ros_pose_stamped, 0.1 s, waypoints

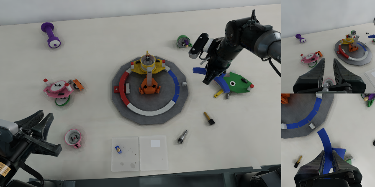R 357 -230 97, 11 5 -99, 80 -60 6, 17. L 173 245 236, 87 -28 -41, -32 -95 -2, 22. Camera 2 0 695, 43 2 -90, -4 -100 -4
right_pose: {position: {x: 0.3572, y: -0.2302, z: 0.0966}, orientation: {x: 0.892, y: 0.448, z: 0.058, w: 0.003}}
right_gripper: {position: 0.0169}
left_pose: {position: {x: 0.1726, y: 0.2454, z: 0.2360}, orientation: {x: 0.829, y: -0.140, z: 0.536, w: 0.078}}
left_gripper: {position: 0.0223}

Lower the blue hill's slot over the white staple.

right_pose: {position: {x: 0.3628, y: -0.2149, z: 0.1005}, orientation: {x: 0.923, y: 0.380, z: 0.056, w: -0.001}}
right_gripper: {position: 0.0000}
left_pose: {position: {x: 0.1727, y: 0.2458, z: 0.2356}, orientation: {x: 0.830, y: -0.138, z: 0.535, w: 0.078}}
left_gripper: {position: 0.0225}
